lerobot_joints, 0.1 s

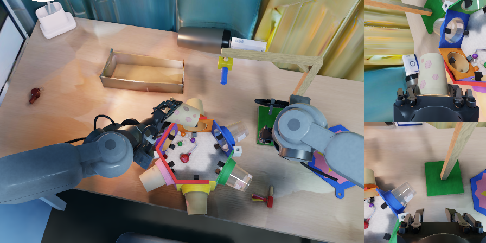R joints 31 41 -81 104 146 -22 60, 515 -187 173, 31 0 -95, -1 -100 0, 45. L joints 11 -38 50 -109 30 30 24, 548 84 181, 71 -38 -59, -50 31 -81, 63. Camera 120 -13 1089, 40 7 -91, 18 -98 0
{"right_j1.pos": 30.8, "right_j2.pos": 41.0, "right_j3.pos": -81.2, "right_j4.pos": 103.7, "right_j5.pos": 146.3, "right_j6.pos": -21.6, "right_j7.pos": 59.5, "right_grip.pos": 50, "left_j1.pos": 10.8, "left_j2.pos": -38.2, "left_j3.pos": 50.3, "left_j4.pos": -109.2, "left_j5.pos": 29.6, "left_j6.pos": 30.2, "left_j7.pos": 23.7, "left_grip.pos": 71}

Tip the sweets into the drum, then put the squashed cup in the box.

{"right_j1.pos": 30.8, "right_j2.pos": 41.0, "right_j3.pos": -81.2, "right_j4.pos": 103.7, "right_j5.pos": 146.3, "right_j6.pos": -21.6, "right_j7.pos": 59.5, "right_grip.pos": 49, "left_j1.pos": 6.7, "left_j2.pos": -38.5, "left_j3.pos": 52.5, "left_j4.pos": -107.2, "left_j5.pos": 33.8, "left_j6.pos": 29.4, "left_j7.pos": 28.7, "left_grip.pos": 25}
